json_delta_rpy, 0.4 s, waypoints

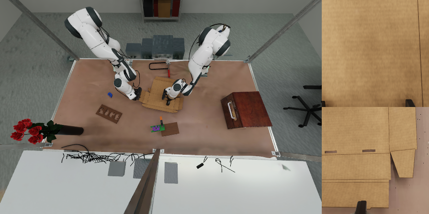R 428 -229 103, -8 23 -97, 97 -22 -14, 1. L 431 93 4, -4 -21 -98, -98 20 -1, 88. Camera 854 35 1063, -31 -2 -95, -2 100 -1

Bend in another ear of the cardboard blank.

{"right": {"position": {"x": 38.7, "y": -19.5, "z": -29.1}, "rotation": {"roll": 4.9, "pitch": 4.5, "yaw": 0.7}, "grip": 0.00}, "left": {"position": {"x": -2.0, "y": 0.7, "z": -7.0}, "rotation": {"roll": 0.2, "pitch": 0.3, "yaw": 0.1}}}
